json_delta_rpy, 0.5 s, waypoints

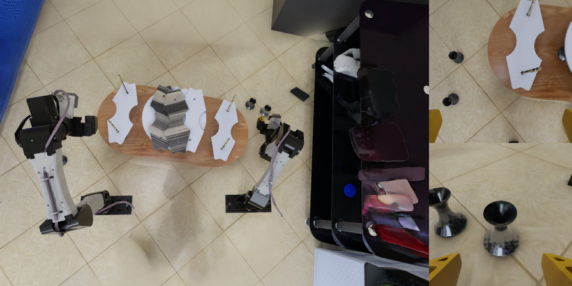R 442 -462 68, 93 -7 -37, -8 -100 -1, 64. L 275 350 471, 49 -2 -87, -3 -100 0, 94. Camera -14 -4 1370, 24 -12 -96, -1 -99 12

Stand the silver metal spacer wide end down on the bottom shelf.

{"right": {"position": {"x": 69.7, "y": -2.7, "z": -39.8}, "rotation": {"roll": 0.6, "pitch": 0.1, "yaw": 1.1}}}
